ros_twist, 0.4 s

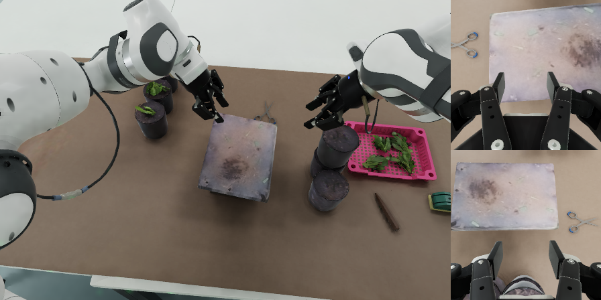R 513 -151 243, 8 56 -83, 99 -13 1, 56. L 554 73 186, -9 -50 -86, -99 15 1, 56. Camera -10 5 864, 54 6 -84, 9 -100 -1

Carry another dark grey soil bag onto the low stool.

right_twist: {linear: {x: -0.013, y: -0.116, z: 0.004}, angular: {x: -0.03, y: 0.02, z: 0.02}}
right_gripper: {position: 0.056}
left_twist: {linear: {x: -0.023, y: -0.095, z: -0.002}, angular: {x: -0.01, y: 0.00, z: 0.03}}
left_gripper: {position: 0.056}
